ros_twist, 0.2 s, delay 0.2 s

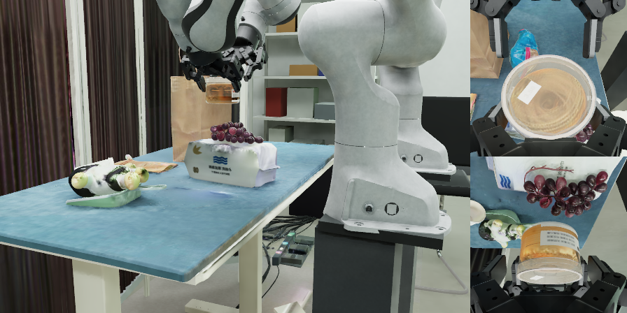R 379 62 264, -3 71 -70, -100 -5 0, 85. L 373 120 240, 4 -71 -70, -100 -6 0, 80. Camera -151 1079 279, 44 -88 -19, -89 -45 0

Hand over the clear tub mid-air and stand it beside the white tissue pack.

right_twist: {linear: {x: -0.007, y: -0.070, z: 0.040}, angular: {x: 0.00, y: 0.00, z: 0.00}}
right_gripper: {position: 0.085}
left_twist: {linear: {x: -0.006, y: 0.117, z: -0.042}, angular: {x: 0.00, y: 0.00, z: 0.00}}
left_gripper: {position: 0.040}
